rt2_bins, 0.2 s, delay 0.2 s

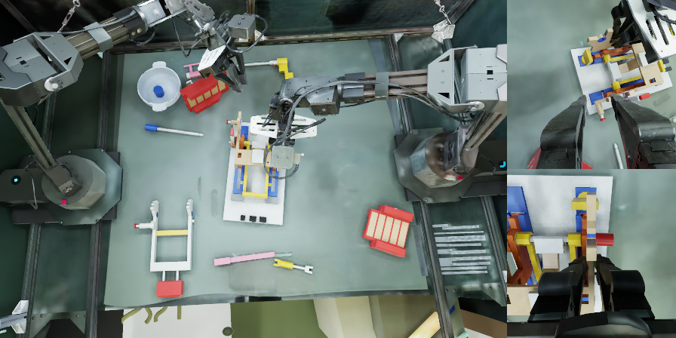R 64 -57 78, -17 3 -99, -13 -99 -1, 6. L 193 31 163, -48 -51 -71, -88 35 33, 25. Camera -204 20 861, 26 -1 -97, -6 -100 -1

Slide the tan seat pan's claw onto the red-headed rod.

0 130 128 128 128 128 128 255 128 128 128 128 128 128 149
